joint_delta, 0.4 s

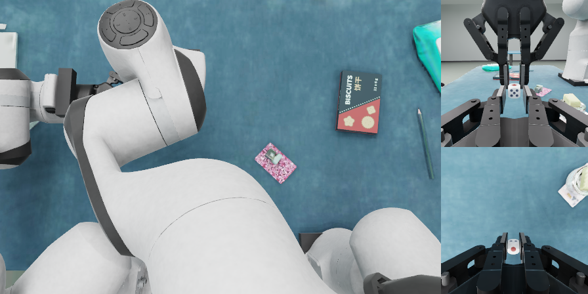R joints -61 -26 109 -134 37 137 69, 341 127 138, 0 1 -100, -100 3 0, 16. L joints 47 34 -20 -140 -56 95 123, 342 162 118, -3 -100 -1, -100 3 0, 24. Camera 129 32 868, 16 -2 -99, -2 -100 2

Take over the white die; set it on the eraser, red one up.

R556521459459493520503484 L515490519516527469486526
